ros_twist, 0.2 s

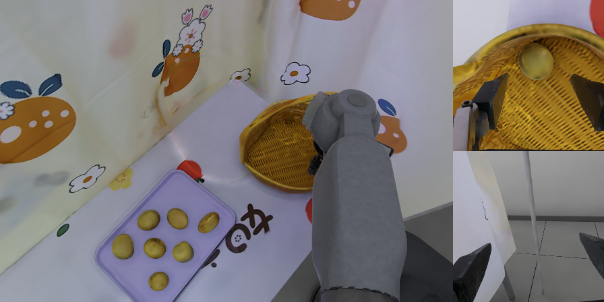R 424 -335 203, 93 26 -28, 26 -96 -1, 88. L 468 26 86, -2 -29 -96, -19 94 -28, 62. Camera 449 386 753, 28 -29 -91, -72 -69 -1

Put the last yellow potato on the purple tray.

right_twist: {linear: {x: 0.000, y: 0.000, z: 0.000}, angular: {x: 0.00, y: 0.00, z: 0.00}}
right_gripper: {position: 0.088}
left_twist: {linear: {x: -0.002, y: -0.045, z: -0.097}, angular: {x: 0.02, y: 0.09, z: 0.16}}
left_gripper: {position: 0.062}
